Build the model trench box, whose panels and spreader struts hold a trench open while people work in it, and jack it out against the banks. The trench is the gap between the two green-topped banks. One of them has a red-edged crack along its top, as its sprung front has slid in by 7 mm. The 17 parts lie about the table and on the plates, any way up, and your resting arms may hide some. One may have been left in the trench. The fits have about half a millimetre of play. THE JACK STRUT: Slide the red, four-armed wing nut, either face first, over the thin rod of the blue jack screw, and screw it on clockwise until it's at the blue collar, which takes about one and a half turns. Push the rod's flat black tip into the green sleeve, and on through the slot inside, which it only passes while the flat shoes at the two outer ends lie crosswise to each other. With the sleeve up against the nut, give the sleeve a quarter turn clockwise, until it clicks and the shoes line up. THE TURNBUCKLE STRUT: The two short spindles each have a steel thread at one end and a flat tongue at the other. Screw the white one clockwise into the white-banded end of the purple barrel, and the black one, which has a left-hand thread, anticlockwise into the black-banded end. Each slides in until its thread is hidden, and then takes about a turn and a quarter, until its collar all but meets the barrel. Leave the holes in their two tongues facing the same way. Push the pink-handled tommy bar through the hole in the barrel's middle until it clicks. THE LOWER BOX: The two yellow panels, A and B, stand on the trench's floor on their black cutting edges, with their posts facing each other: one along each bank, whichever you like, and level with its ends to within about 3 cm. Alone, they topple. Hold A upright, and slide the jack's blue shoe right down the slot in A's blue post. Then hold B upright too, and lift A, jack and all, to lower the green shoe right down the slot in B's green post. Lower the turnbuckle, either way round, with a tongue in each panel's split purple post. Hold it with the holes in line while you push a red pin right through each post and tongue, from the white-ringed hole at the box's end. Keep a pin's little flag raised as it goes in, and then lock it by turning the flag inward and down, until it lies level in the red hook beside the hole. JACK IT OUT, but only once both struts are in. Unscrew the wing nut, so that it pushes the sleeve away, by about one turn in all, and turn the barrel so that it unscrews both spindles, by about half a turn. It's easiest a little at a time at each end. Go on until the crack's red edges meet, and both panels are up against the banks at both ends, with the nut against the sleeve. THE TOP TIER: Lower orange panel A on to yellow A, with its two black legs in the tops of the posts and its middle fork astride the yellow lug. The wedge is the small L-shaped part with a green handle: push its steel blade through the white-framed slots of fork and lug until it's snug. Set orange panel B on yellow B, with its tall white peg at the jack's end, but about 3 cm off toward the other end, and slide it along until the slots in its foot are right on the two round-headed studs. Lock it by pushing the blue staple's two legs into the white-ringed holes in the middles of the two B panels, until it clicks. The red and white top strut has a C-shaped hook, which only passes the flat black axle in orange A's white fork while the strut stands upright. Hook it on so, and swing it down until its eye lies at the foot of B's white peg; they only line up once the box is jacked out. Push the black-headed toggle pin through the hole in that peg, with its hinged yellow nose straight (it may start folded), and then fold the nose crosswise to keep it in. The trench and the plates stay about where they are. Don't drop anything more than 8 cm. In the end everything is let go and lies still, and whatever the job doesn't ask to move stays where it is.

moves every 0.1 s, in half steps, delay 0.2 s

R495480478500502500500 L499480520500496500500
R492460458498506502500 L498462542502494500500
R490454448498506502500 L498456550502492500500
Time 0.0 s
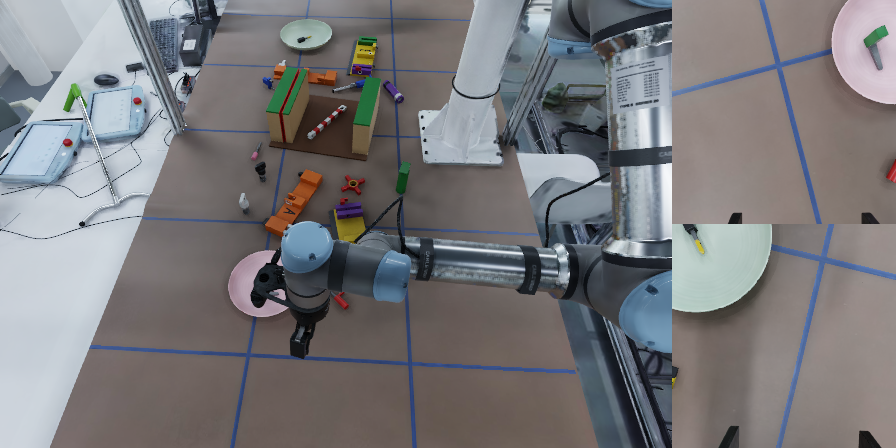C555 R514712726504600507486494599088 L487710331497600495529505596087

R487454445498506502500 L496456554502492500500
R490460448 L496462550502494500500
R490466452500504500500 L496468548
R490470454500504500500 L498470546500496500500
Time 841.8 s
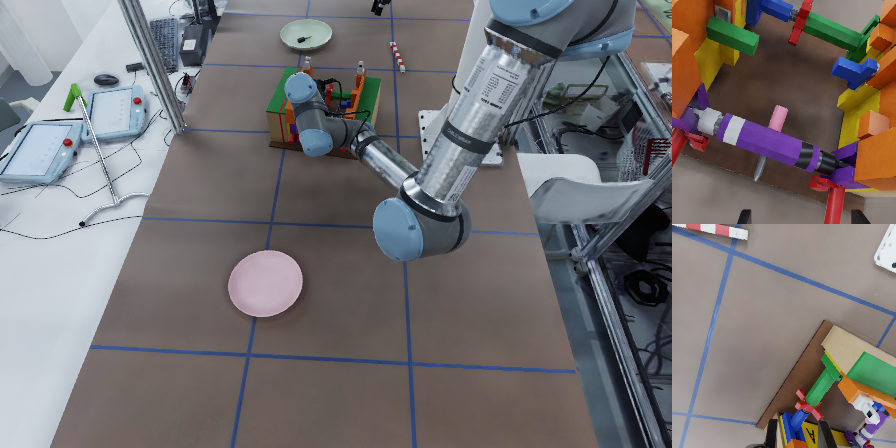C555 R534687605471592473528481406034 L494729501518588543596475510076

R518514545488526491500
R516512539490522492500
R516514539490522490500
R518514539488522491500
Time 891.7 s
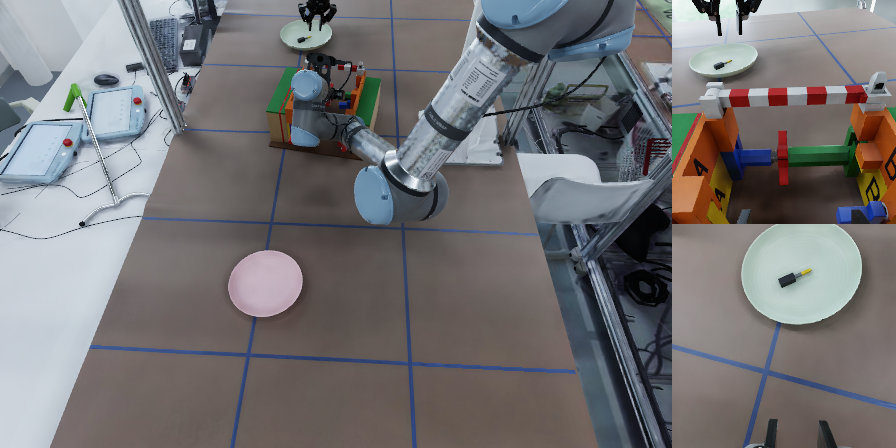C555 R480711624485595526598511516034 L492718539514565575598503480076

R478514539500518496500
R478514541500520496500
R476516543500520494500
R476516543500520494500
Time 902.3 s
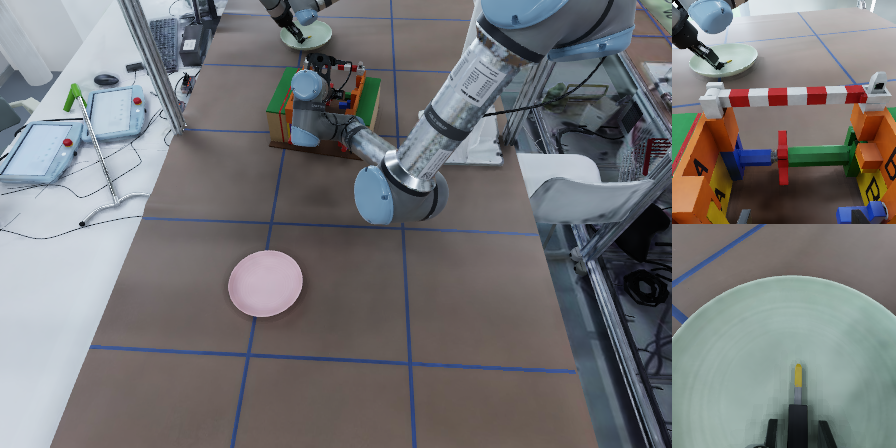C555 R461754679542586530558500419034 L492718539514565575598503480076

R500500500500502500466
hold
R500498500500500500477
R498498500500500500486
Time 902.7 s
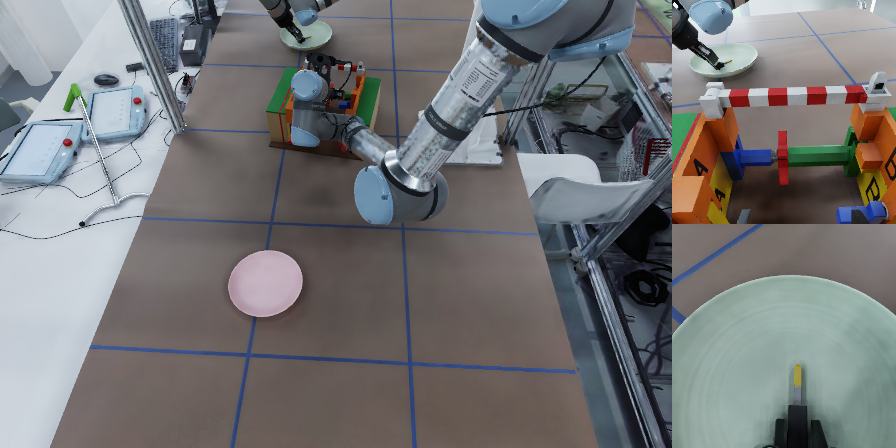C555 R462755679542586530558500418023 L492718539514565575598503480076

R498498500500500500486
R498498500500500500486
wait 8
R502490500
R502480500
R502452500
R502428500
R504430498498490502490
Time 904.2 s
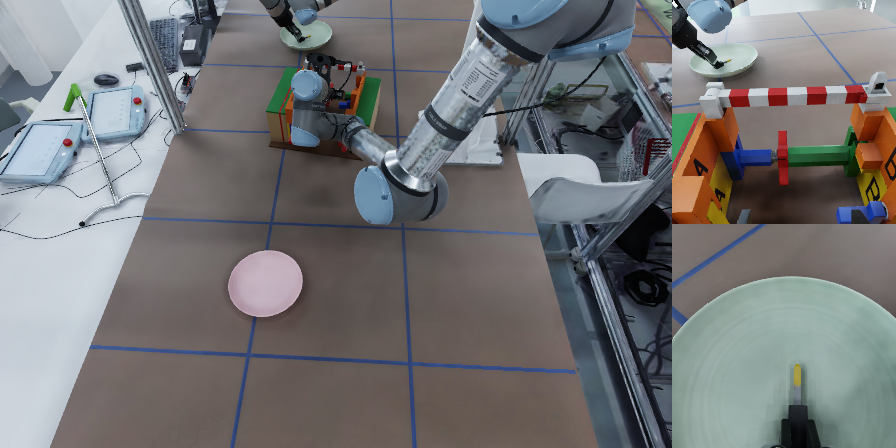C555 R461753679542586530557500418015 L492718539514565575598503480076

R506438494494480504490
R509446488490466508490
R513452481486454511490
R517452475484446511490
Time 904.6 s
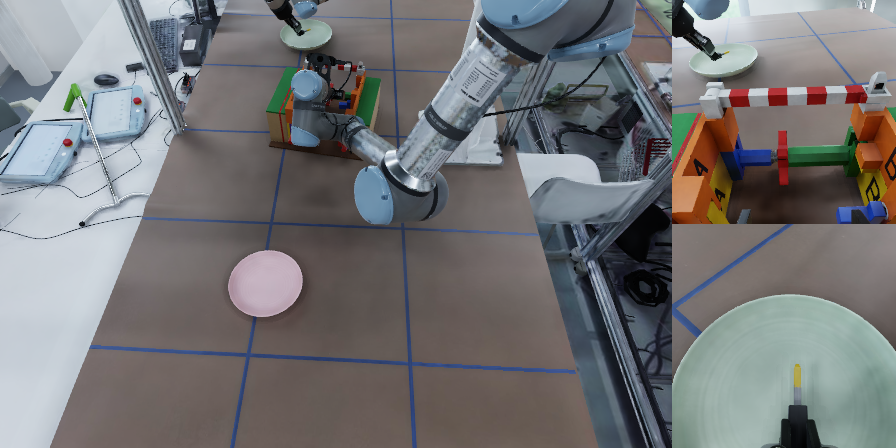C555 R461746679541586530559500419015 L492718539514565575598503480076

R521454469484440511490
R524454463484438509490
R526456461486436509490
R528456459486436507490
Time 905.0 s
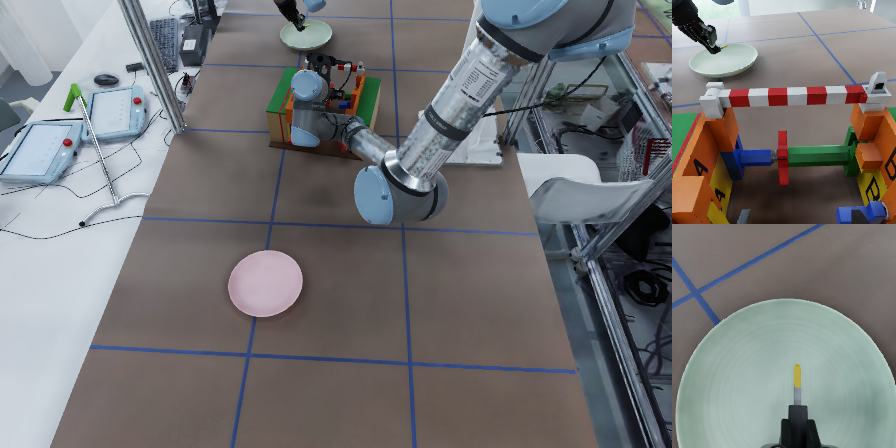C555 R463740676530590532576499434015 L492718539514565575598503480076

R530456455488434507490
R532456452488434505490
R534458448490434504490
R536458446490434502490
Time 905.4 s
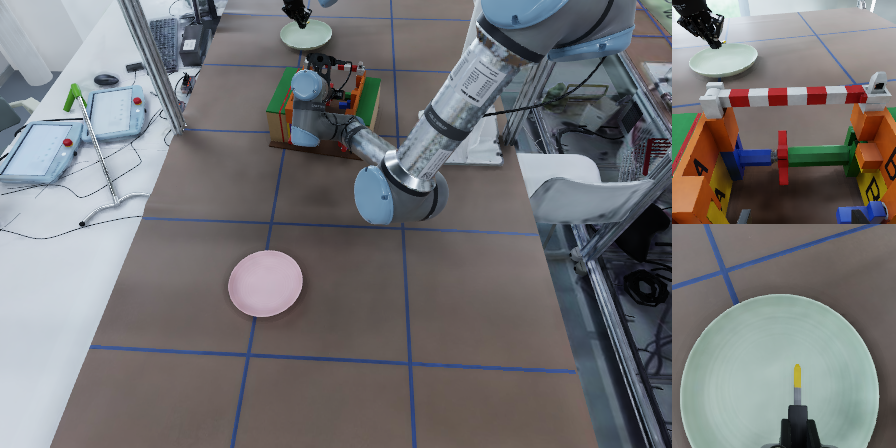C555 R466734671518592534590498457015 L492718539514565575598503480076

R537460444492434502490
R536464448494440500490
R532468452494446500490
R530472455496452498490
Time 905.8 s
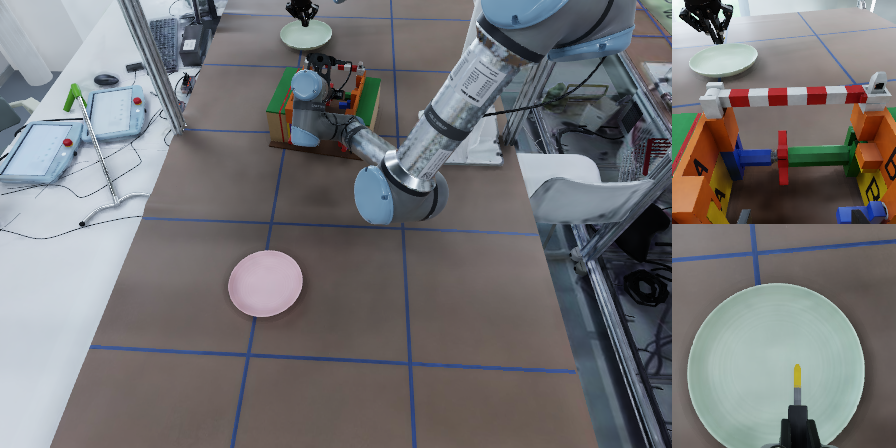C555 R470729665508594533599498483015 L492718539514565575598503480076

R524478463496462498490
R524482465498464498490
R524482465498464498490
R524482465498464498490
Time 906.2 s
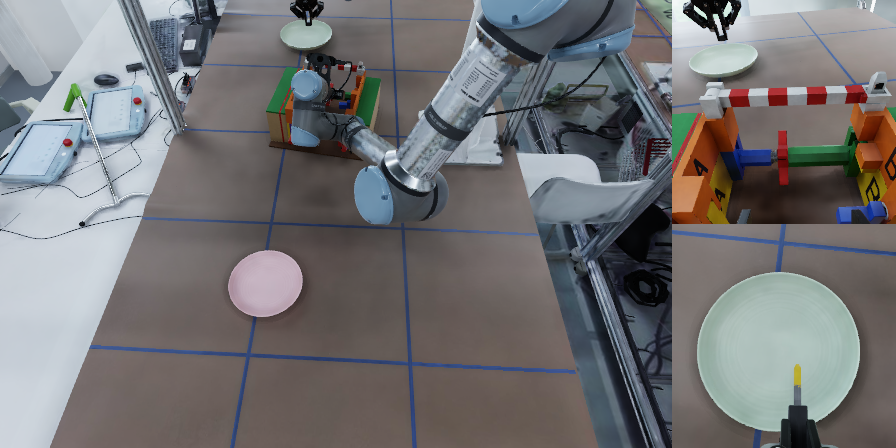C555 R473725660501595533600498503015 L492718539514565575598503480076

R523484467498468498490
R522484465498466498490
R524484465498466498490
R524484463498464498490
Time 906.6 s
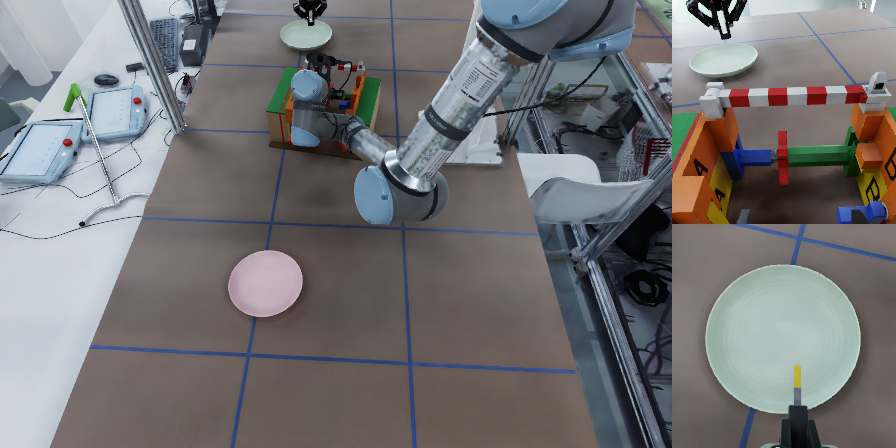C555 R475723657498595532599497516015 L492718539514565575598503480076

R524484465498468498490
R524484465498468498490
R524484463498466498490
R526484461500466498490
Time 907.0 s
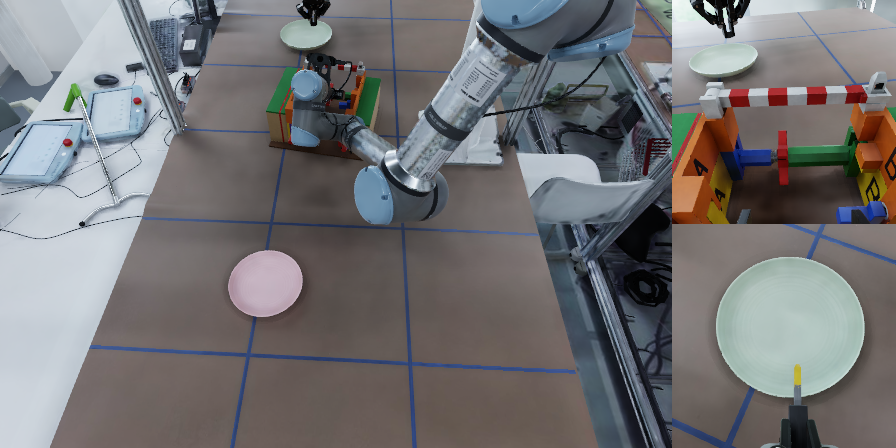C555 R478721652494595530595496531015 L492718539514565575598503480076

R524486463500466498490
R526486463500466498490
R526486463500466498490
R526486463500466498490
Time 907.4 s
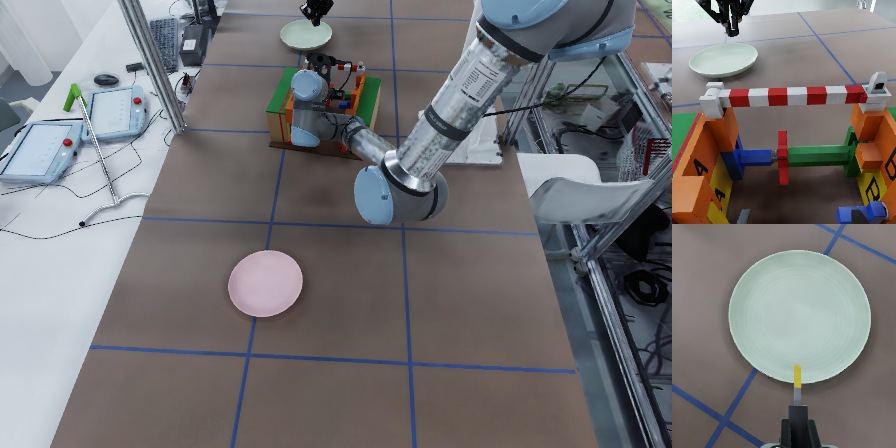C555 R481719648490595529590496544015 L492718539514565575598503480076

R526486463500468496490
R524488463500468496490
R524488465500472496490
R523490469500474498490
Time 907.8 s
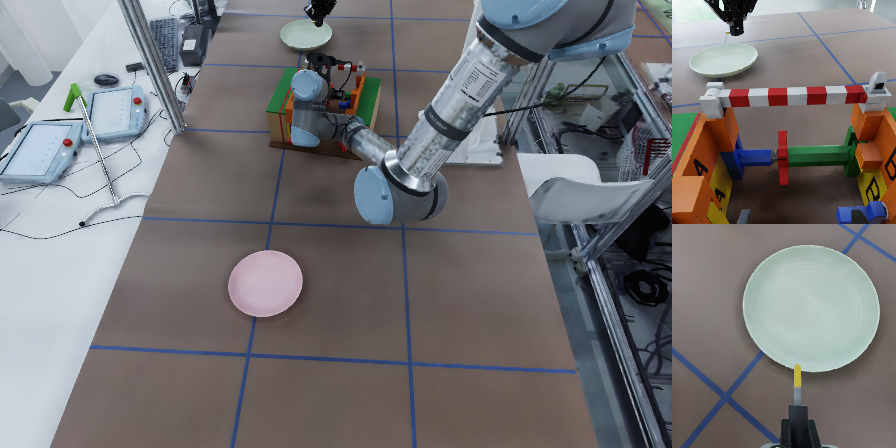C555 R483717644487595527583495556015 L492718539514565575598503480076

R521492473500476498490
R519492475500478498490
R517494477500480498490
R515494479500484498490
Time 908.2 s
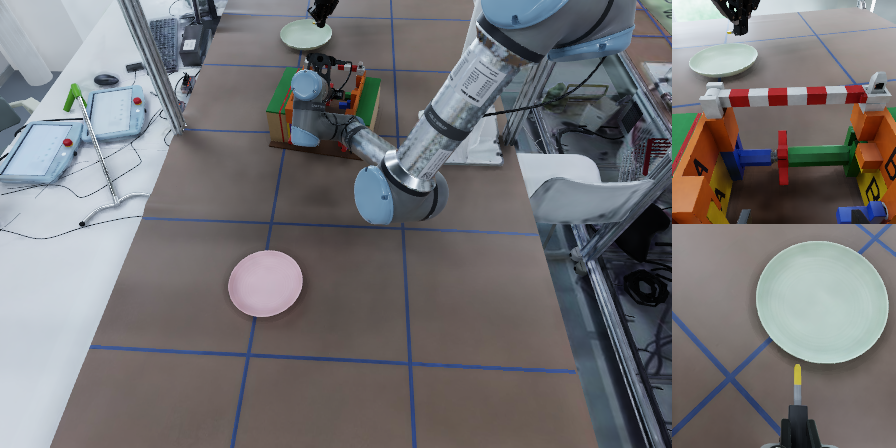C555 R486716640486595526577494564015 L492718539514565575598503480076

R513496481500484498490
R513496483500486498490
R511496485500486498490
R511496485500488498490
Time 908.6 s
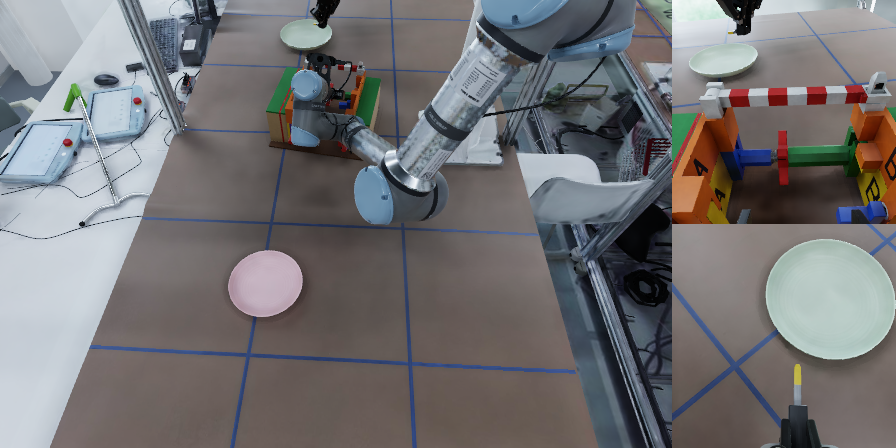C555 R487715637484596525571493570015 L492718539514565575598503480076

R511496485500488500490
R509496488500490500490
R509498488500492500490
R510498490498492500490
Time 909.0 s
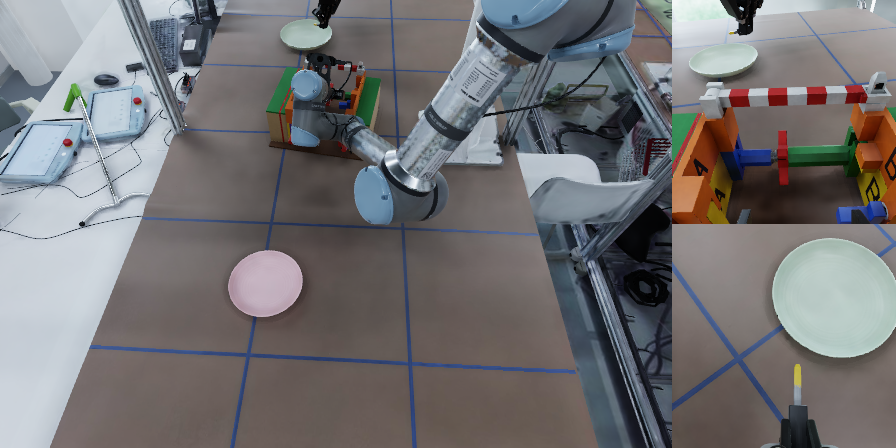C555 R488715636484596524568493573015 L492718539514565575598503480076

R508498490498492498490
R508498490498492498490
R508498490500492498490
R508498492500494498490
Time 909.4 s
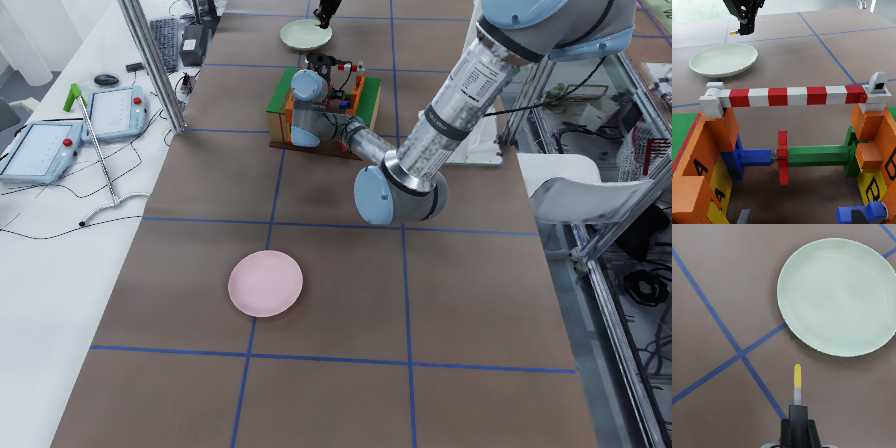C555 R489714635483596524565493576015 L492718539514565575598503480076

R508498492500494500490
R508498492
R508498490500494500490
R508498492500494500490
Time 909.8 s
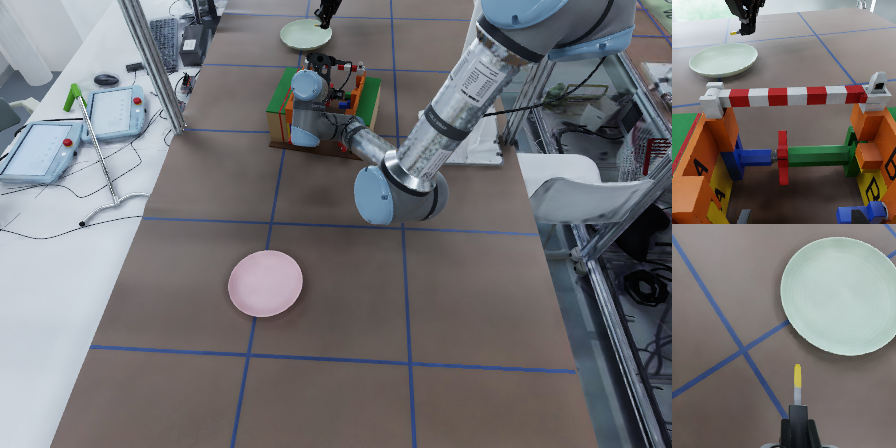C555 R490714634483596523563493577015 L492718539514565575598503480076

R508498492500492498490
R508498492500494498490
R506500494
R506500496
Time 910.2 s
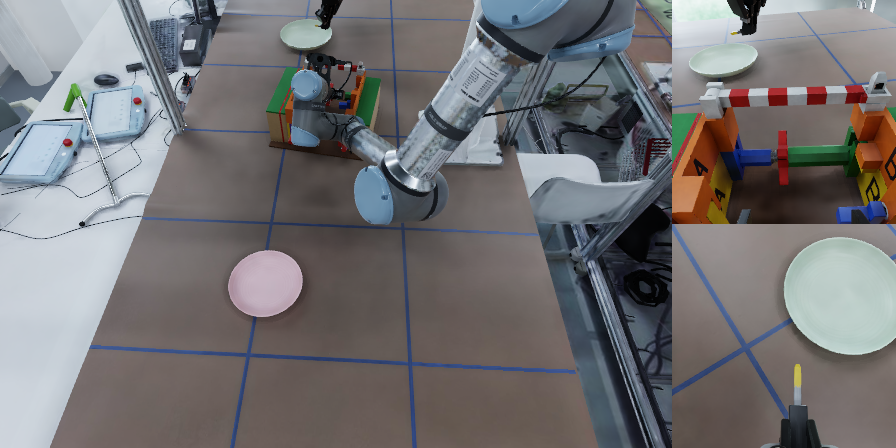C555 R490714633482596523561493579015 L492718539514565575598503480076

R504500496
R504500496
R504500496
R502500496
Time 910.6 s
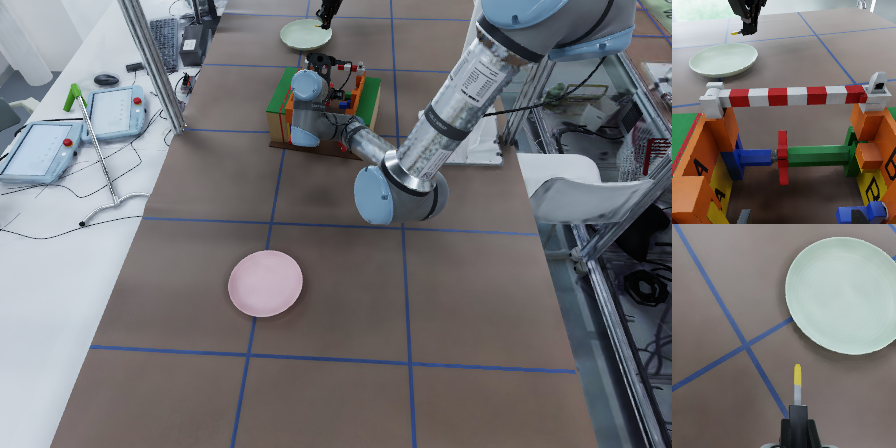C555 R491714633482596523560492580015 L492718539514565575598503480076

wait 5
R506498492500490500490
R513494481500482500490
R519492471500474498490
R523492469500472498490
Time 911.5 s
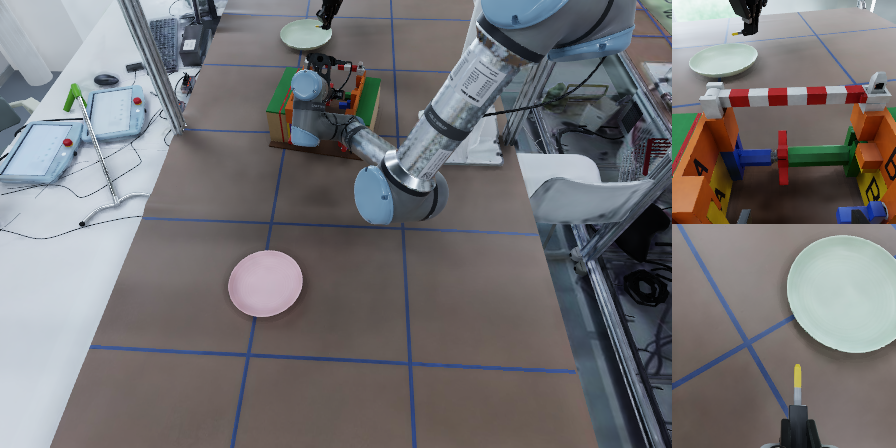C555 R491714632482596522559492581015 L492718539514565575598503480076

R524490467500470498490
R524490465500468498490
R524490463500466498490
R524492465500468498490
